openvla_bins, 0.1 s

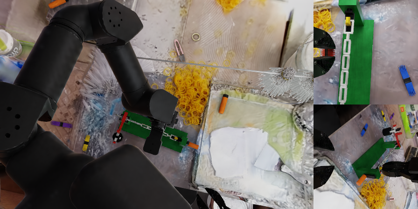R 163 312 1082, -48 -56 67, 81 -58 9, 29. L 35 63 1156, 7 18 98, -94 -31 13, 15. Camera 1229, 0 -16 -99

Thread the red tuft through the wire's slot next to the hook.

128 128 128 128 128 128 72 127 125 118 124 132 98 0
